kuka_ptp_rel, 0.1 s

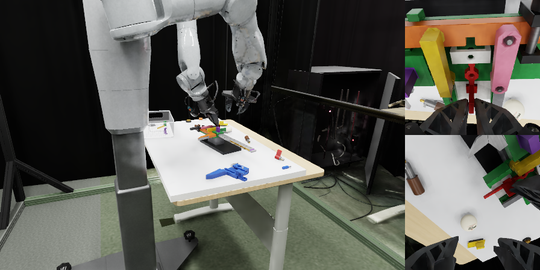R joints 13 -95 -53 -66 -58 -20 -26, 466 153 151, 2 55 -84, -90 37 23, 39. L joints -26 -76 77 -119 11 33 -22, 396 182 85, 51 6 -86, -13 99 -1, 4. Camera -75 -883 422, 33 89 -32, 94 -35 0

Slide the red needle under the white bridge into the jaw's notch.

R: GRIP(40.3)
L: PTP_REL {A1 -0.02, A2 0.01, A3 0.07, A4 -0.32, A5 0.04, A6 0.29, A7 0.01}
L: GRIP(0.0)
